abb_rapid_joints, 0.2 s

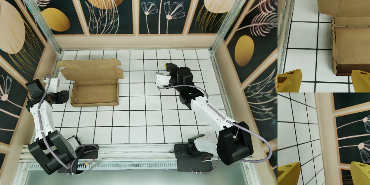R joints 21 70 43 5 -3 -75, 371 -158 227, 85 37 -38, 45 -11 89, 61. L joints 32 64 46 -36 18 24, 276 413 158, 64 2 -77, 3 -100 0, 59. Camera -167 -8 963, 49 -1 -87, -1 -100 0
T_ROB_R: MoveAbsJ [21.0,69.9,43.2,4.5,-3.5,-74.9], vmax, fine, tool0;
T_ROB_R: g_MoveTo 60.9;
T_ROB_L: MoveAbsJ [31.9,64.0,45.6,-35.7,17.9,24.3], vmax, fine, tool0;
T_ROB_L: g_MoveTo 58.9;

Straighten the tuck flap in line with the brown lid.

T_ROB_R: MoveAbsJ [19.7,78.9,55.7,-5.5,-17.2,-68.0], vmax, fine, tool0;
T_ROB_R: g_MoveTo 63.4;
T_ROB_L: g_MoveTo 59.5;
